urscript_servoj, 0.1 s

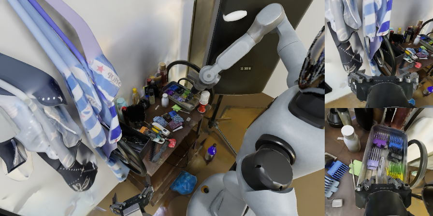R joints -135 -61 69 105 144 -14 40, 516 -164 32, 38 -2 -92, 23 -97 12, 30. L joints 143 -53 -112 -121 -53 36 51, 295 467 223, 74 -30 -60, -35 -93 3, 102. Camera 61 533 917, 45 -46 -77, -72 -69 0
servoj([-2.3576, -1.0691, 1.1988, 1.8390, 2.5208, -0.2458, 0.7044]) # right
rq_move(180) # right
servoj([2.4904, -0.9221, -1.9572, -2.1082, -0.9190, 0.6221, 0.8959]) # left
rq_move(0) # left

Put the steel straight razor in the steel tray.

servoj([-2.3210, -1.0573, 1.2061, 1.8575, 2.5384, -0.2663, 0.7136]) # right
rq_move(182) # right
